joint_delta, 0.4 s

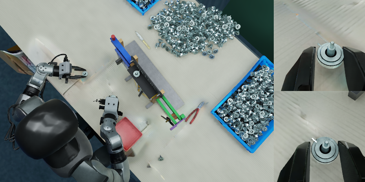R joints -23 -24 43 -37 48 52 -31, 212 31 45, 59 55 -59, 62 -78 -11, 24. L joints 14 25 28 -6 -12 -1 -68, 193 210 28, 66 -63 -41, -69 -72 -1, 24. Camera 201 -133 1013, 11 12 -99, 72 -69 0

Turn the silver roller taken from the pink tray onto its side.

R344456357589731618663476 L500500500500500500500476
